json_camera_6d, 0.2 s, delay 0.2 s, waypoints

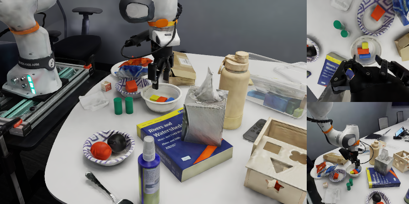R 26 -67 1024, -2 85 52, 50 -44 74, 77. Camera 577, 0 -86 -52
{"arm": {"position": [0.026, -0.067, 1.024], "rotation": [-0.863, -0.278, 0.422, 0.505, -0.439, 0.743], "gripper": 0.077}}

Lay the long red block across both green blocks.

{"arm": {"position": [0.027, -0.031, 1.048], "rotation": [-0.885, -0.279, 0.373, 0.463, -0.449, 0.764], "gripper": 0.077}}
